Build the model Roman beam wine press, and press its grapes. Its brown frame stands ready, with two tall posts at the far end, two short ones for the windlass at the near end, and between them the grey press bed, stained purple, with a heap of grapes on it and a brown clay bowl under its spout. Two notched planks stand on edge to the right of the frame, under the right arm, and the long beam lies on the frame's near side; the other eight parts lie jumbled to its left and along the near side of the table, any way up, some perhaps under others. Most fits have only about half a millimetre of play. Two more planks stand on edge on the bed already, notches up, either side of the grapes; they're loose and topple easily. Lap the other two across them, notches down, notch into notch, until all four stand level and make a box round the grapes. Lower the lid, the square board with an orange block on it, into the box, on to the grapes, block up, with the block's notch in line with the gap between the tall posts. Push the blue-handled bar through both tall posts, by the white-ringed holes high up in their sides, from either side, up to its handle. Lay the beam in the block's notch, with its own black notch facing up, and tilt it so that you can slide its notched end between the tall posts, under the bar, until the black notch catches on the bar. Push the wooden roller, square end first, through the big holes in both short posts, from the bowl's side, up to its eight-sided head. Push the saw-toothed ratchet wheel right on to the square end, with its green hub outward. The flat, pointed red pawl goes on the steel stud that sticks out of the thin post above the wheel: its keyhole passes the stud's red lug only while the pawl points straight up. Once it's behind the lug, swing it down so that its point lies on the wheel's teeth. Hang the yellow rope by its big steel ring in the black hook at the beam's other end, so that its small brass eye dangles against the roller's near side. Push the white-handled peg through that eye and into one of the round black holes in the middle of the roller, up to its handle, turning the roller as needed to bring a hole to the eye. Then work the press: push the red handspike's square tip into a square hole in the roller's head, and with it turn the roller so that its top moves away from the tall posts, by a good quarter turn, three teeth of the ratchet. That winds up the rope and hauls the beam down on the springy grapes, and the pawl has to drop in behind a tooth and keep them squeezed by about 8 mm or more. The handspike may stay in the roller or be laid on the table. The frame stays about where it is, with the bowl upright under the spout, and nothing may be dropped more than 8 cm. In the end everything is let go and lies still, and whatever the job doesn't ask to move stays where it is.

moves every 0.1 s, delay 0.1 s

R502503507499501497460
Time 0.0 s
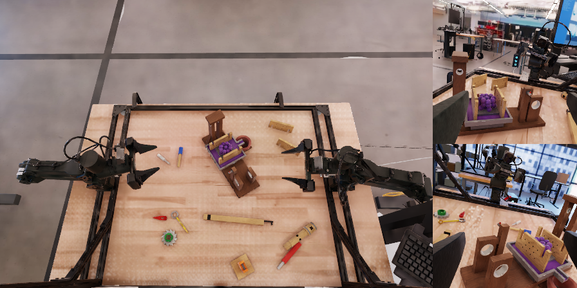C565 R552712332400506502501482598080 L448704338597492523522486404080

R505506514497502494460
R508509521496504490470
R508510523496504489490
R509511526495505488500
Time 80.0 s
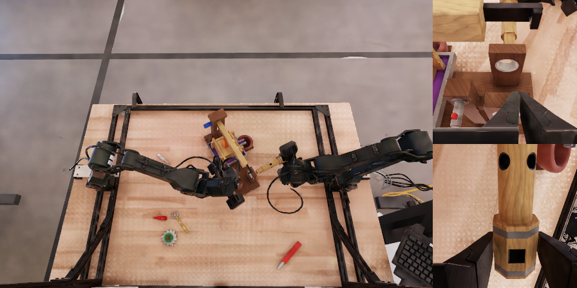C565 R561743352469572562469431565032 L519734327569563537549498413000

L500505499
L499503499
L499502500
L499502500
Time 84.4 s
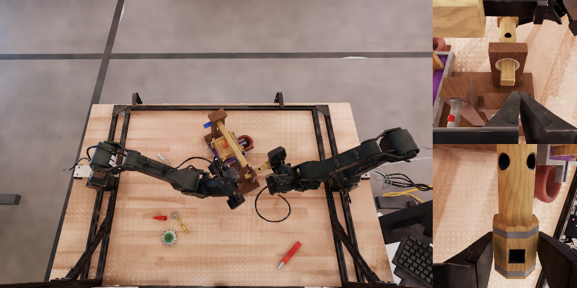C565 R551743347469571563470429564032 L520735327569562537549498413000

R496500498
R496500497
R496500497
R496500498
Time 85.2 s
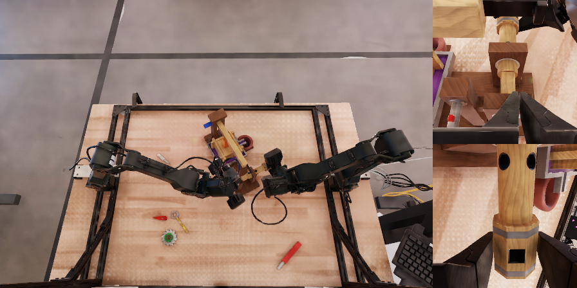C565 R547743346469571563470430564032 L520735327569562537549498413000

R496501497
R496501497
R496500497
R496500497
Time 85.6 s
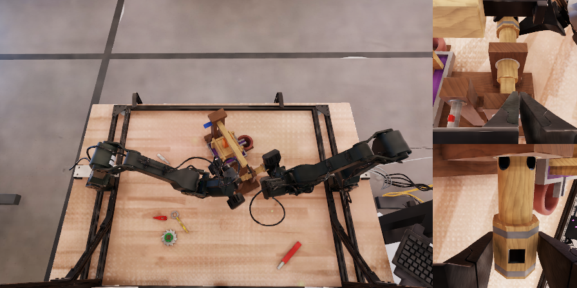C565 R545743345469571563470429564032 L520735327569562537549498413000

R495500498
R495500497
R495500497
R497500498
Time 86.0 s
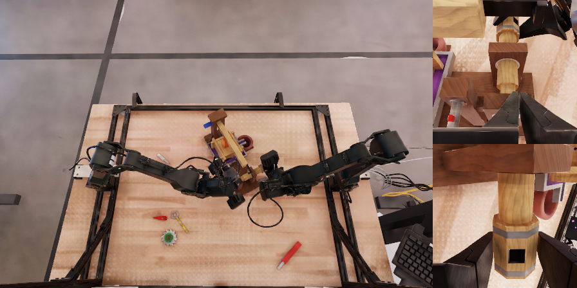C565 R544743344469571563470430564032 L520735327569562537549498413000

R496500497
R496500498
R495500497
R496500497
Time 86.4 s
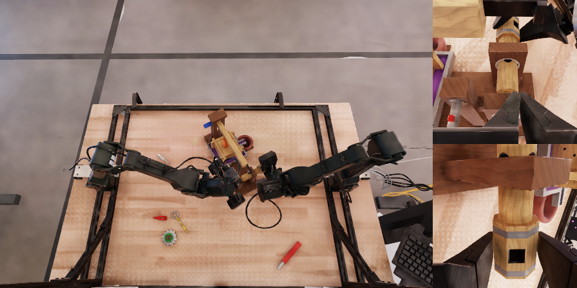C565 R542743343469571563470429564032 L520735327569562537549498413000

R496500498
R496500498
R496500498
R496500498
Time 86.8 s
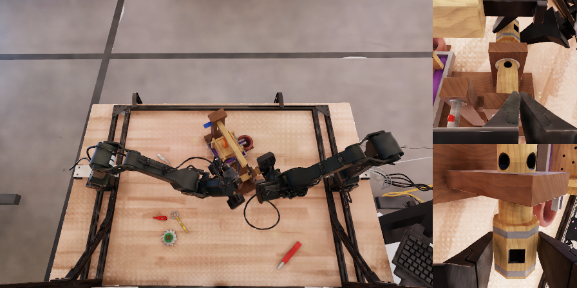C565 R541743342469571564470430564032 L520735327569562537549498413000

R496500497
R496500497
R495500497
R495500497
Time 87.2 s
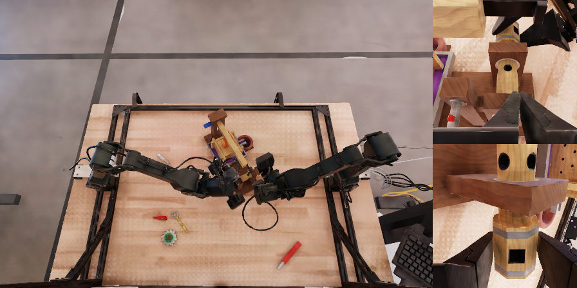C565 R540743342471570565469429563032 L520735327569562537549498413000

R494499496
R500500500500500500490
R500500500
hold
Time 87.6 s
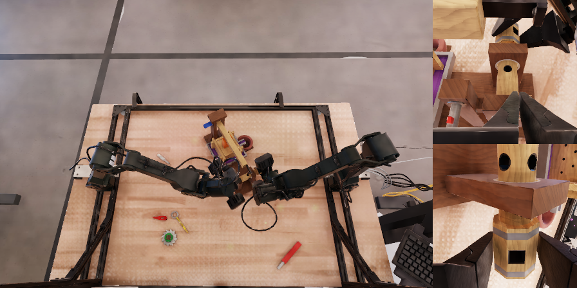C565 R539743342471571565470429564032 L519735327569562537549498413000

hold
hold
R499500498499500499490
R500499498499501499490
R498499498
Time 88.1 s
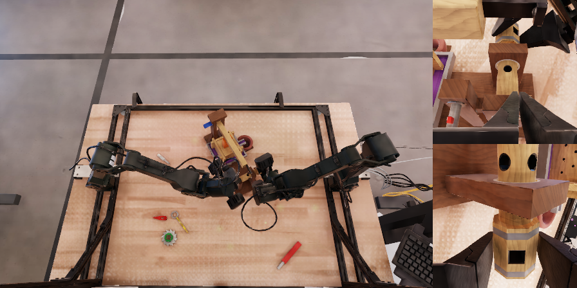C565 R540743341472571565469430564032 L519735327569562537549498413000

R496499498
R496500498
R495499497
R494499496
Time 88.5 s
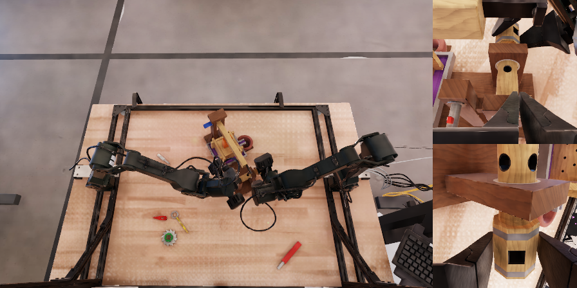C565 R539743341473571565469430564032 L519735327569562537549498413000

R500500500500500500490
R500500500
hold
hold
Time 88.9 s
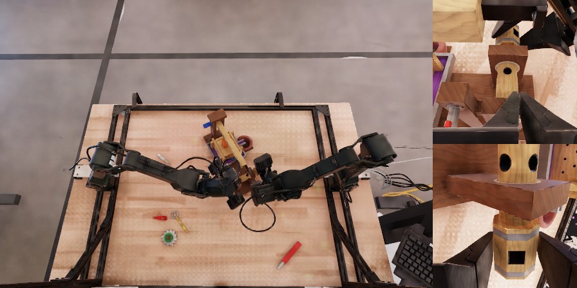C565 R539743341473571565469430564032 L519735327569562537549498413000

hold
hold
R500500500
R502500500499501500490
R503500499
R503500500500502500490
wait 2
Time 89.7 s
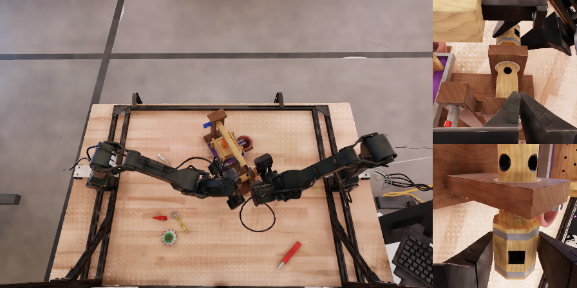C565 R539743341474571565471430565032 L519735327569562537549498413000

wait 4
R499500500
hold
R498500499499499500490
R497499499
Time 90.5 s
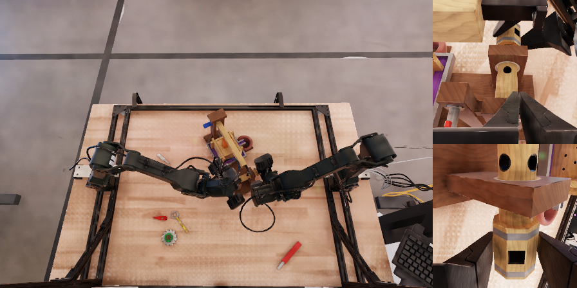C565 R539743341474571565471430565032 L519735327569562537549498413000

R498500499
R497499498
R495499497
R494499497
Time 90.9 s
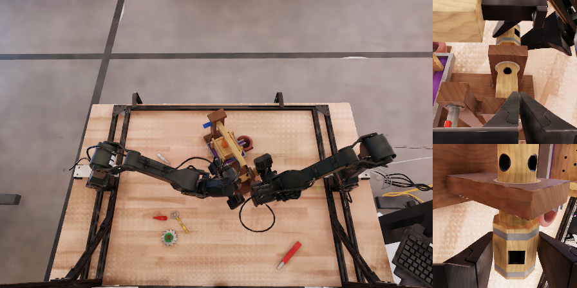C565 R539743341475571565470430565032 L519735327569562537549498413000

R500500500
R500500500500500500490
R499500498
hold
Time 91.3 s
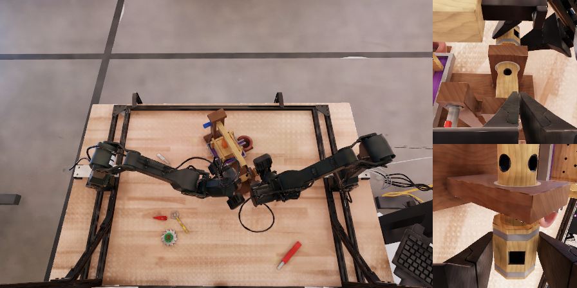C565 R539743341475572565470430565032 L519735327569562537549498413000

hold
hold
R498501499498500499490
R497500498496500498490
R496500497
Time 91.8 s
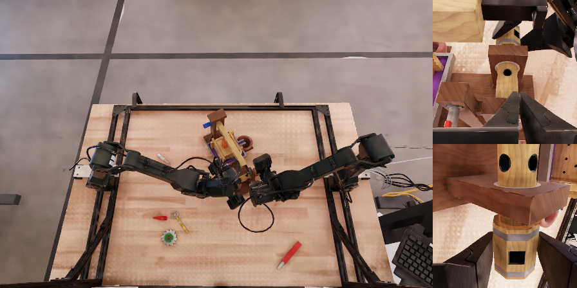C565 R538743340476573563469432567032 L519735327569562537549498413000

R496499497500500500490
R495499497502500502490
R495500497503500502490
R494499497
